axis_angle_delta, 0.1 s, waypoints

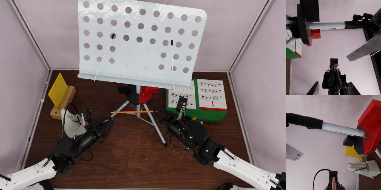R 276 -66 362, 70 72 0, 16 -16 -98, 6. L 247 112 326, 64 -74 21, -16 14 98, 39. Camera -123 -12 1113, 53 0 -85, 1 -100 1

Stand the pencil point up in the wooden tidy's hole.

right position: 0.1 -0.1 -0.1; rotation: -0.52 0.24 -0.82 0.2; gripper: 0.0
left position: -0.1 0.1 0.3; rotation: -0.92 -0.07 -0.39 0.9; gripper: 4.0
